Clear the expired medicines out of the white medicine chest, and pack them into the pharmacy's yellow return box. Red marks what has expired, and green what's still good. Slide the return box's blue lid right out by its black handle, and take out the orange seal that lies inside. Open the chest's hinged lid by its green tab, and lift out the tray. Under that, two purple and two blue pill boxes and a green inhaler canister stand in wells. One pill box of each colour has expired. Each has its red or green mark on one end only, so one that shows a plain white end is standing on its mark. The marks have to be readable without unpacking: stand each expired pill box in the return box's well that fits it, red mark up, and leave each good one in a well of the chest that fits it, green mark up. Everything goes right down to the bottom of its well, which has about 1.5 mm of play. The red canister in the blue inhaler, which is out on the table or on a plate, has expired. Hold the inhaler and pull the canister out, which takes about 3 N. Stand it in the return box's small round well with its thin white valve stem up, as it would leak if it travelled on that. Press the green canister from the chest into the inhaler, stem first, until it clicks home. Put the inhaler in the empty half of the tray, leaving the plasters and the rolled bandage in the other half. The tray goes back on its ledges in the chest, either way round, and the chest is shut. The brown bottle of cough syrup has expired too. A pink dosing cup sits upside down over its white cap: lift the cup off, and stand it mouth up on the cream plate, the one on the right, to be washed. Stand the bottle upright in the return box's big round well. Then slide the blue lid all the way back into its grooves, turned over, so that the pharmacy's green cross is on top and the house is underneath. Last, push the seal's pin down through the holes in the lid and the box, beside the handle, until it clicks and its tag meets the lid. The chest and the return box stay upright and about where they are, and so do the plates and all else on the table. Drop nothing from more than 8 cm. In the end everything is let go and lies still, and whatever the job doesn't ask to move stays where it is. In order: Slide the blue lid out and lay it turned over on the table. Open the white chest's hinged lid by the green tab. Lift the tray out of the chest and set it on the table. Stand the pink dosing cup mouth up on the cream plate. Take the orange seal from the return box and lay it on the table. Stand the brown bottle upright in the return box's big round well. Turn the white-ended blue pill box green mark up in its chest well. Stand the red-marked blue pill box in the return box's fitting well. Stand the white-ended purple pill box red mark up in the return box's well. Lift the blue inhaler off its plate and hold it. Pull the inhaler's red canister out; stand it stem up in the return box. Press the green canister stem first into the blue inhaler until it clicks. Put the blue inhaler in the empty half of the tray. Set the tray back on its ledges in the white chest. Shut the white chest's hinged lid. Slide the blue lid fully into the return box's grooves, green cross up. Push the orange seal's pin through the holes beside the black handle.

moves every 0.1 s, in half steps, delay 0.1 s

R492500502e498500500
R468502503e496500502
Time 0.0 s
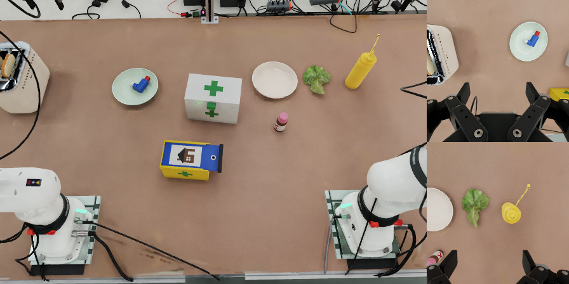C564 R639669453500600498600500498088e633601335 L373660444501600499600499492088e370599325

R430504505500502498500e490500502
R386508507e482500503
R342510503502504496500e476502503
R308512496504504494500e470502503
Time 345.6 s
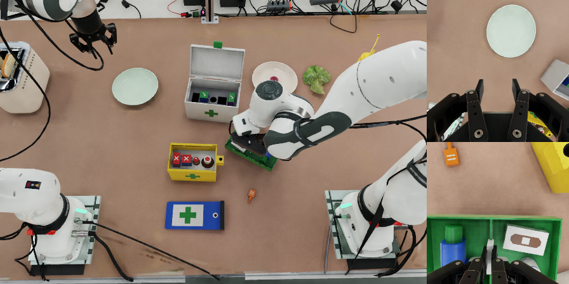C564 R538743371501600501413500550009e615601325 L409687425500600500594500535049e376598311

R502338490498490502491
R498344494496488502491
R486370505496486502491
R475394517494484502491
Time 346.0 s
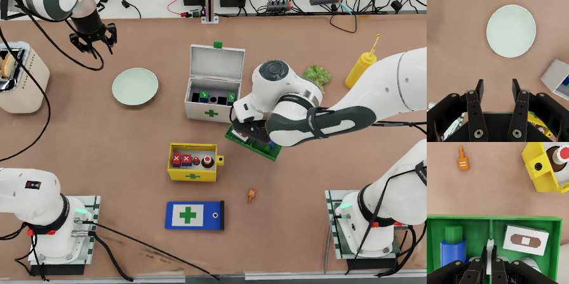C564 R537726373501600503412499547009e622598319 L409687425500600500594500535049e376598311

R462428534494482502491
R454454550492482500491
R456472546492484500491
R448484554492482498491
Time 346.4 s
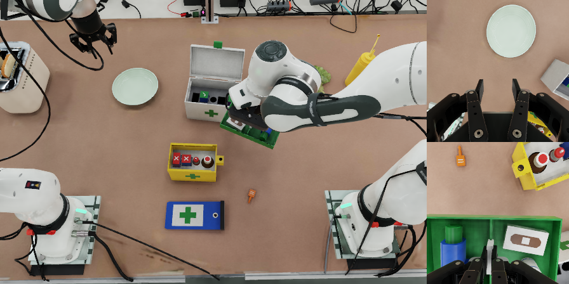C564 R531718380499600503409498541009e621599320 L409687425500600500594500535049e376598311

R443490558492480498491
R439488565494480498491
R454484550494484498491
R454482552496482496491
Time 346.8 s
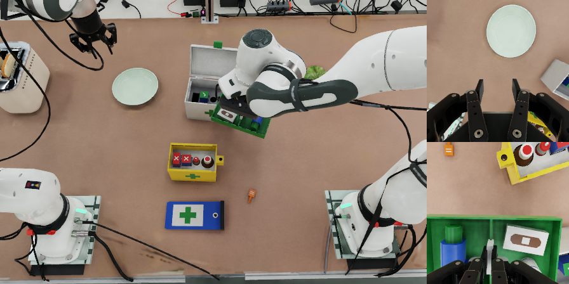C564 R523720390499600502406498535009e614601328 L409687425500600500594500535049e376598311

R450478554496480496491
R443476562496478498491
R454474546496482498491
R452476552496482498491
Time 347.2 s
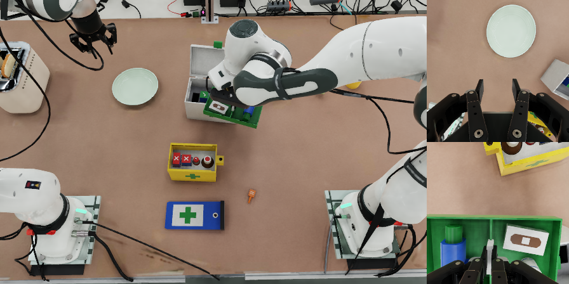C564 R515721400499600502404499528009e606605336 L409687425500600500594500535049e376598311

R450478554496480498491
R443476562496478498491
R454474546494482498491
R450476550494482498491
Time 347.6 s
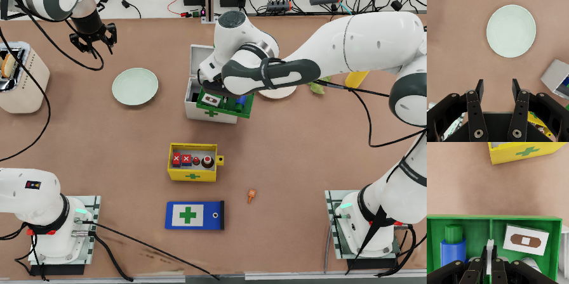C564 R508722409500600502402499521009e599610343 L409687425500600500594500535049e376598311

R450474548494482498491
R450472548496482500491e459536530
R460470534496484500491e469528521
R467478525496486500491
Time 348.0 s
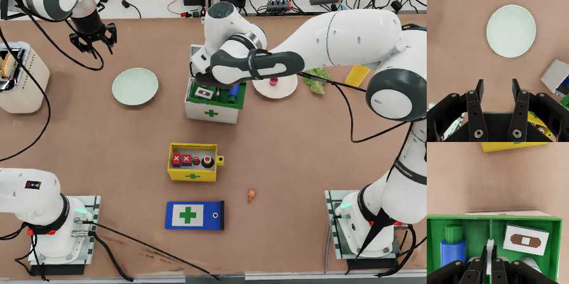C564 R503723418500600502401500516009e594615348 L409687425500600500594500535049e376598311

R471482511494488500491
R474484505494488500491
R480480499494490500491
R484480495494492500491
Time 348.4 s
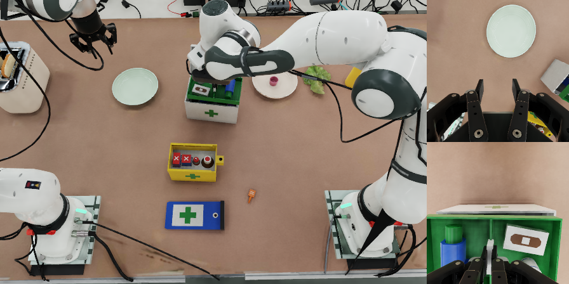C564 R500726422500600502401500514009e591619351 L409687425500600500594500535049e376598311

R488478491494492500491
R492480490494492500491
R494480490494492500491
R494482490494492502491
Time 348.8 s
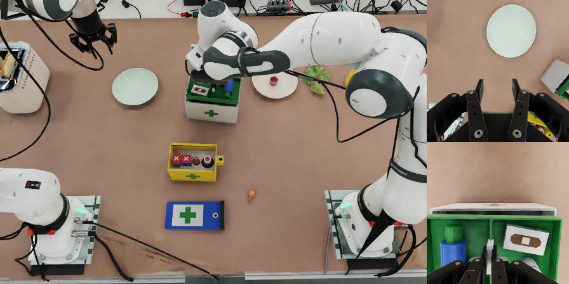C564 R500728422501600502401501514009e590621352 L409687425500600500594500535049e376598311

R492480490496492502491
R491476488496492502491
R489472487496494504491
R488470489496494504491
